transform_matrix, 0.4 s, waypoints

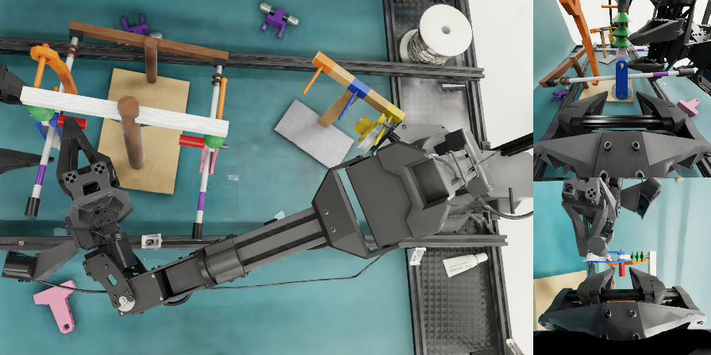R 8 100 169, 92 39 1, 0 -1 100, 32. L 31 145 103, -10 -97 -22, -99 11 1, 62. Camera -171 -3 758, 22 -22 -95, -3 -97 22
right matrix: -0.392 -0.002 0.920 0.008 0.920 -0.014 0.392 0.100 0.012 1.000 0.008 0.169; gripper: 0.032
left matrix: -0.017 -0.994 -0.105 0.031 -0.220 0.106 -0.970 0.145 0.975 0.007 -0.221 0.103; gripper: 0.062

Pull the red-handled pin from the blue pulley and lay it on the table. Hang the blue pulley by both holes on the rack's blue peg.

right matrix: -0.390 -0.003 0.921 0.012 0.921 -0.021 0.390 0.100 0.018 1.000 0.011 0.169; gripper: 0.033
left matrix: -0.036 -0.992 -0.121 0.030 -0.213 0.126 -0.969 0.139 0.976 -0.009 -0.216 0.104
